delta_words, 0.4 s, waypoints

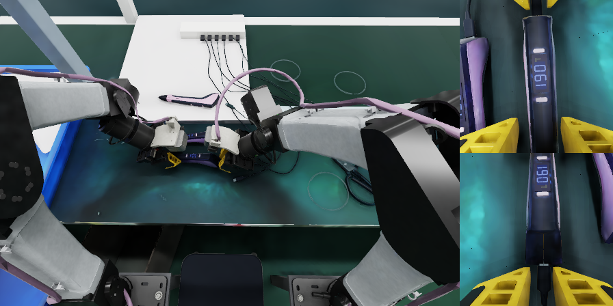R -19 535 250, -63 77 3, 8 2 100, 17. L -139 530 265, 63 78 -5, -11 3 -99, 32. Camera 563, 0 89 45, 100 0 0

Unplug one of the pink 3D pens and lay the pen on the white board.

R right 1 down 7 away 1 tipaway 0 open 1 L left 1 down 11 near 5 tipnear 2 tipright 1 close 1
